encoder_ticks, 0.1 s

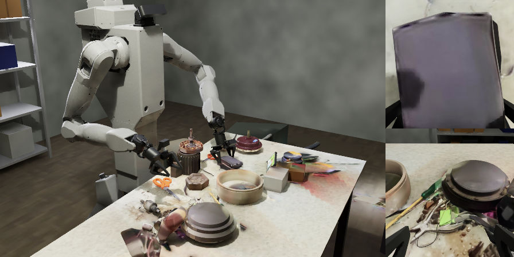R joints 31 -4 -3 125 -3 -25 1, 442 -247 166, 93 1 -37, 2 -100 2, 89. L joints 13 62 -57 -111 76 34 -31, 421 244 22, 40 -16 -90, -35 -94 1, 87. Camera 1360 -1450 908, -53 78 -34, 83 56 0
2406,2003,2013,3468,2009,1761,2062,89,2197,2756,1398,780,2914,2440,1698,87

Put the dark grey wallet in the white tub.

2406,2003,2013,3468,2009,1761,2062,88,2200,2769,1406,756,2926,2451,1683,81
